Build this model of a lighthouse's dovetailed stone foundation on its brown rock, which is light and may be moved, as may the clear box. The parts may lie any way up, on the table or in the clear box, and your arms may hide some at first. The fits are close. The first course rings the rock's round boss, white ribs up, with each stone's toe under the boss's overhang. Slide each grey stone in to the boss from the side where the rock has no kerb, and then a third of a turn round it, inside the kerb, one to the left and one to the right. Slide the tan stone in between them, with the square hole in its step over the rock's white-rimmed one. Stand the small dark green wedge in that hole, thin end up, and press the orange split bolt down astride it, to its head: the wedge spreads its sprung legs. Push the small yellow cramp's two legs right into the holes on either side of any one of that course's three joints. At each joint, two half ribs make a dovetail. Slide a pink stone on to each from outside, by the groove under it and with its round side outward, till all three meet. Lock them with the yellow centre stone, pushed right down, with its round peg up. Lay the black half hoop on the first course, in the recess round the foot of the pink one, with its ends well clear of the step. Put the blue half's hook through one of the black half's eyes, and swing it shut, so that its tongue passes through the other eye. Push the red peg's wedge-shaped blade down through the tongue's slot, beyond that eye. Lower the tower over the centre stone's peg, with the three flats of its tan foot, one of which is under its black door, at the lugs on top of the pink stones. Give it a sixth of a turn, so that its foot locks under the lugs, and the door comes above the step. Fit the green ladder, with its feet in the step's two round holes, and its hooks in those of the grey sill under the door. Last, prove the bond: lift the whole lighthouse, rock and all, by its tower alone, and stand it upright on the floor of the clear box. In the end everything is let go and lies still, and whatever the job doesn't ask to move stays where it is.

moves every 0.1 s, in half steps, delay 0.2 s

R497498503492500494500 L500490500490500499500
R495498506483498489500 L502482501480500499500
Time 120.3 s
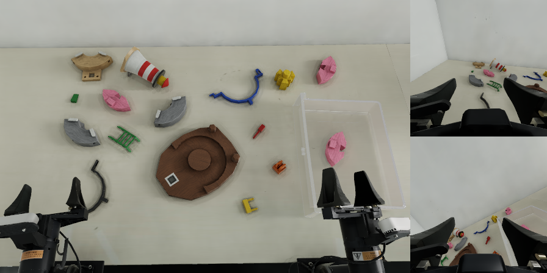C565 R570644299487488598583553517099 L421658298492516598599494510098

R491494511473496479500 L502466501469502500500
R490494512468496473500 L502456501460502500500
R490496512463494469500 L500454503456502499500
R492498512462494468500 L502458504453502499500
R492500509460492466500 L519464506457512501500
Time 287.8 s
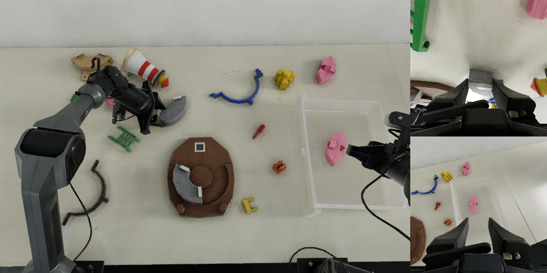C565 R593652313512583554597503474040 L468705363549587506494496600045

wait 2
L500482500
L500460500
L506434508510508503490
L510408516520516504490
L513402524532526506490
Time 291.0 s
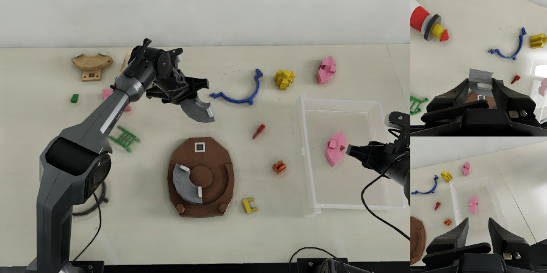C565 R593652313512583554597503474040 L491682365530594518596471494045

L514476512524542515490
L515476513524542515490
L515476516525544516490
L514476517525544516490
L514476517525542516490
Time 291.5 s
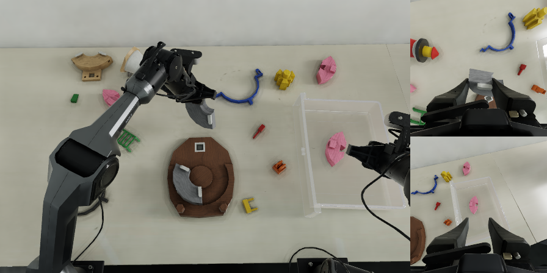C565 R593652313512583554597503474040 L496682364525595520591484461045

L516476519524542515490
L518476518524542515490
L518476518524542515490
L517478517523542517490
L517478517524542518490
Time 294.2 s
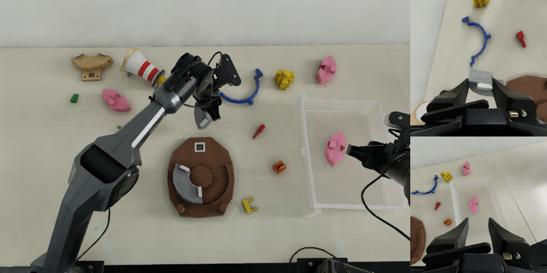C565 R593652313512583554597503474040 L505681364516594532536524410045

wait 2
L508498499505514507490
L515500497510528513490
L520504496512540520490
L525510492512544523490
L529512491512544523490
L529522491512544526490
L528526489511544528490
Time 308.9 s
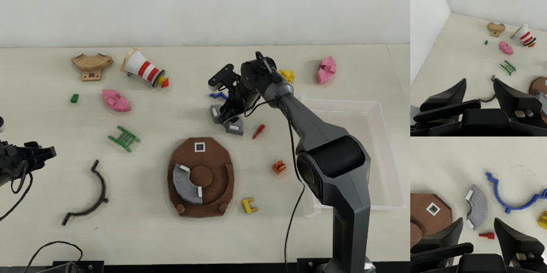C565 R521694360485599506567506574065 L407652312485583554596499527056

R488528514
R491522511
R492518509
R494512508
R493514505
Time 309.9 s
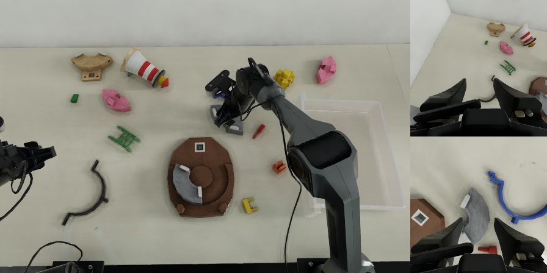C565 R519702362484599506566506575065 L407652312485583554596499527056

R499504502
R496504502
R496504502502500501470
R499502502502500501470
R500502500500500500484
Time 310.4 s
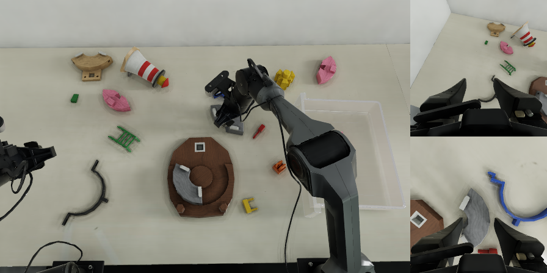C565 R518703362484598506566506575051 L407652312485583554596499527056

R500502497500500500490
R500502497500500500490
R501502498500500500490
hold
hold
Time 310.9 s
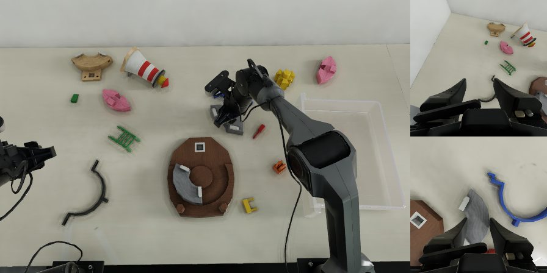C565 R518703362484598507566506575045 L407652312485583554596499527056

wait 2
R501484498 L524506512501510498500
R501468498 L546510523503522500500
R491462489498492499490 L568522529504530501500
R482454482500484500490 L578530529504534501500
R476450482503480500490 L573534525503532500500
R469452478504476501490 L571536521503530500495
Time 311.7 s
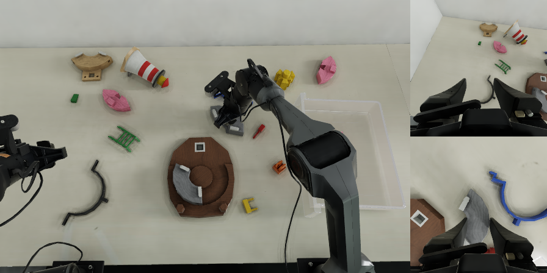C565 R518702360485599504564507577045 L416654315493581558599498514056

R467456474504474501490 L574542518503532500495
R468462470503472500490 L575542514503532500500
R469468466500470500490 L577544508503532500500
R469470463500470500490 L580544502503532500500
R472472463500470500490 L578544501503532500500
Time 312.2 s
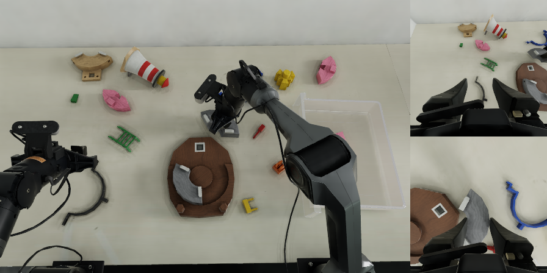C565 R510697354484599502547506588045 L433662317508579561599498490051

R472474463503470500490 L576546494503532500495
R472474463503470500490 L576546488503532500495
R473476464502472501490 L575544486503532500500
R473476464502470501490 L573544479503532500500
R474478462502470501490 L573544473503532500500
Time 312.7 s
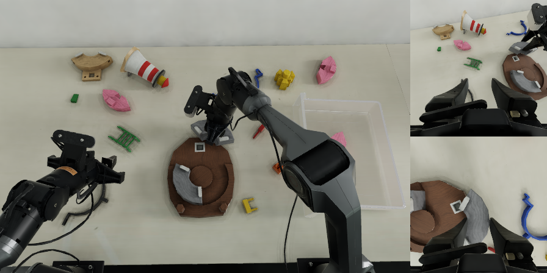C565 R505695347484599499529506596045 L447669315521577560595498470047

R473478464502470501490 L570544470503532500500
R474482462502472501490 L570544465503532500500
R476484464503472503490 L566546459503532500500
R477486465503474503490 L562544458504532498500
R479490472503476503490 L559544453503532497500
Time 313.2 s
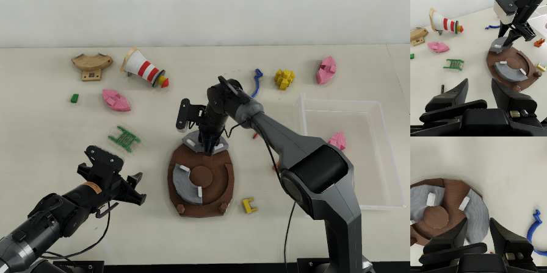C565 R500695339485599495509506599045 L461678307535575556586498449047

R481494479505480504490 L558542447503534497500
R485496484505484504490 L554540446503532500500
R490492494505490504490 L545538447503530500500
R492486501505496504490 L537536450501526498500
R493482505 L532532456501522498500
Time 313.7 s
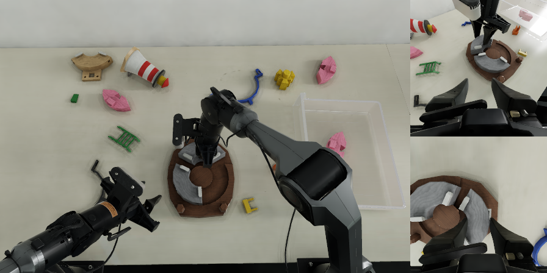C565 R497698333485599492495507600045 L472685296549572549573497431047

R495480506 L526526464501518498500
R495480506 L521520473502514501500
R495480506 L515520479502512501500
R495484506 L513520482500510503500
R496488505 L509520484499508502500
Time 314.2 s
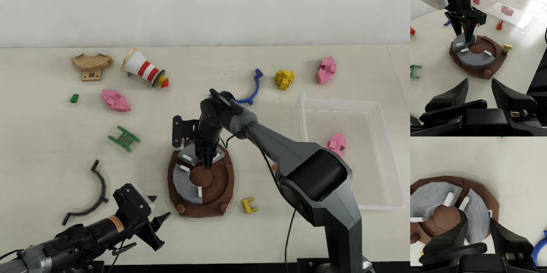C565 R496697333485599493494506600045 L477689289556571544564497423047

R497492503 L509518484500508503500
R497494503 L509518484499508502500
L510518485500510503500
L508516488499506502500
L506514490499506502500
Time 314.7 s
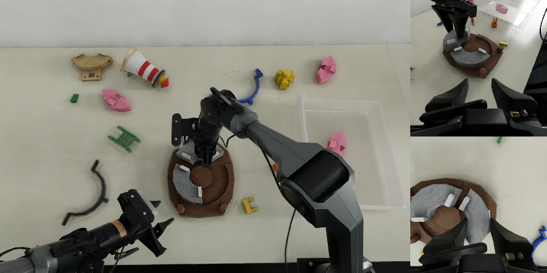C565 R496695334484598495494504600045 L478692286558570541560497420047

L504510493
L501510493
L500510494
L500510494
L501508496
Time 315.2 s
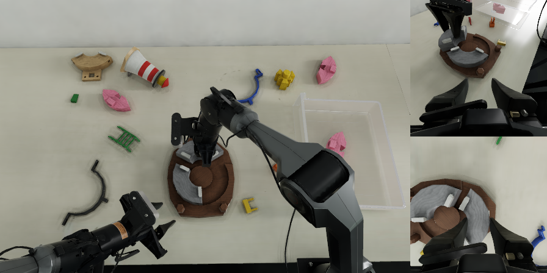C565 R496695334483598495494504600045 L479692286559570540559497419047

L500506497
L500504497
hold
hold
hold
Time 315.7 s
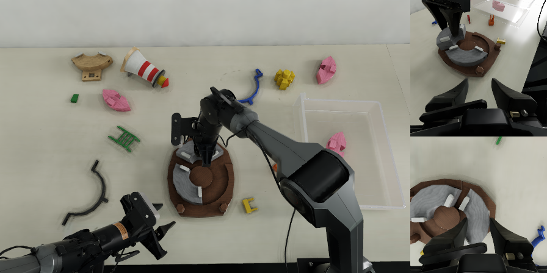C565 R496695334483598495494504600045 L479693285559571539558497419047

hold
R503512497 L512508510
R502522494 L524514521502498501500
R502522488 L532516527
R503520484 L537510531505498497500
R502514488 L533510529505498497500
R501508493 L529510525505498497500
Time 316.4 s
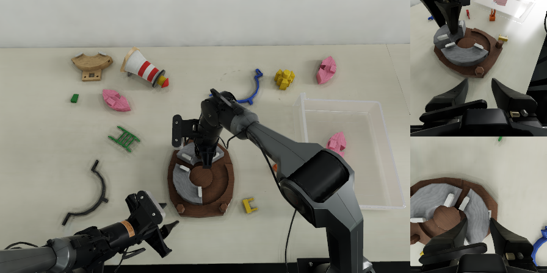C565 R496698332484599494495505600045 L482698287557572539558497419047

L525510524
L523508522
L517500517
L512496513
L509492511503500497463
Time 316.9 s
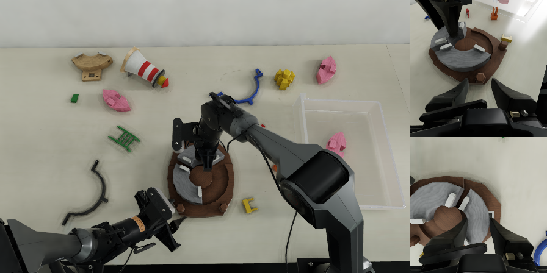C565 R496698332484599494495505600045 L486701290557572540559498419047

L508492509503500497463
L508492509503500497479
L506492508503500497489
L506494508501500498489
L506494508501500498489
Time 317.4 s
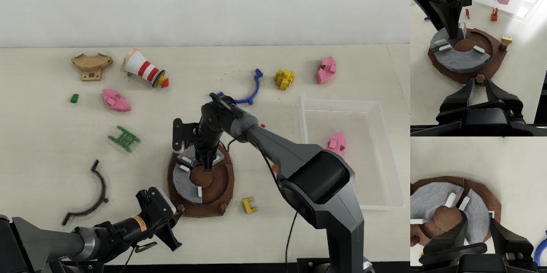C565 R496699332484599494495505600045 L486701290557572540558498419022

R501500493 L506494505
R500500487 L505494504
R500500487 L503494503
R500500487 L503496503
R500500487 L503496503
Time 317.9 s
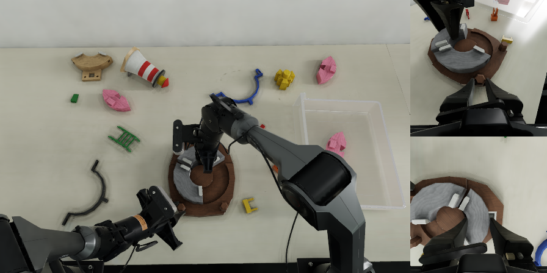C565 R496698330484599494494505600045 L486701291557572540558498419022

R501500490 L503496503
R499500489 L503496503
R500500487 L502496501
R501500490 L502496501
R501500490 L502496501
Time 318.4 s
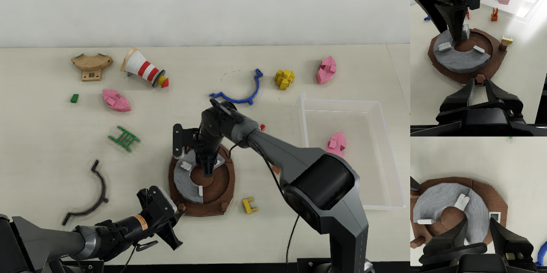C565 R497698328483598495494504600045 L486701291557572540558498419022

R501502490 L502496501
R499502492 L502496501
R499502492
R499500492
R499502492
R499500492
R498500493
R500500494
R500500494
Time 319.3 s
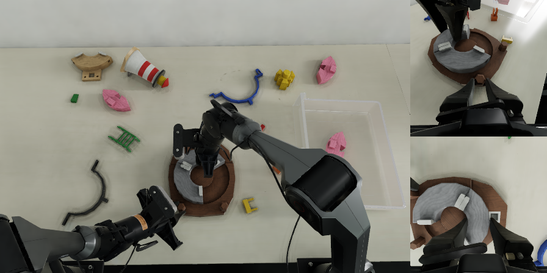C565 R497698328483598496494503600045 L486701291557572540558498419022

R500500494
R498500496
R498500496
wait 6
R507502498498508499490
R514502496498516499490
R520502496498528499490
R523502498500538500490
R523502498497544500490 L499498504
